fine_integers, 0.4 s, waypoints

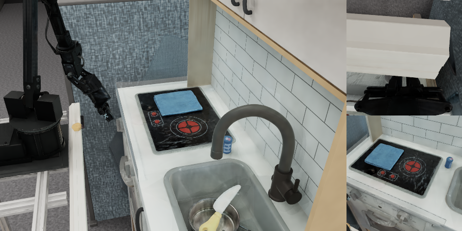R 149 172 23, 44 -3 -90, -8 99 -7, 7. Camera 146 -660 553, 18 82 -54, 98 -22 0
14922,17225,2342,-1273,26877,-693,706

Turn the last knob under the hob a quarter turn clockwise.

15682,16292,1955,-1252,26932,-684,600
